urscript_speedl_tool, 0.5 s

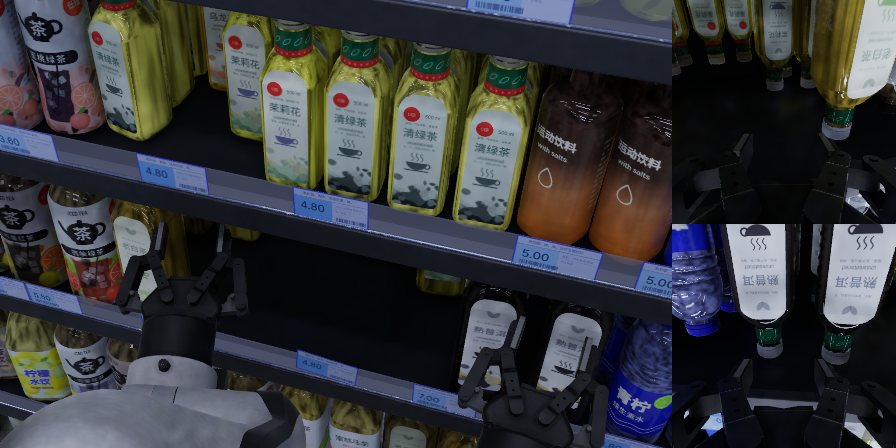R 211 652 505, 38 -26 89, -92 -2 39, 56. L -158 651 649, 3 -25 97, -100 -1 3, 56. Camera 809, 0 70 72, 100 0 0

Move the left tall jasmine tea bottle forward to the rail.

speedl(in_tool([0.016, -0.113, -0.003, -0.05, 0.04, 0.02]), a=5) # right
rq_move(86) # right
speedl(in_tool([0.027, -0.048, 0.100, -0.35, -0.04, 0.11]), a=5) # left
rq_move(88) # left
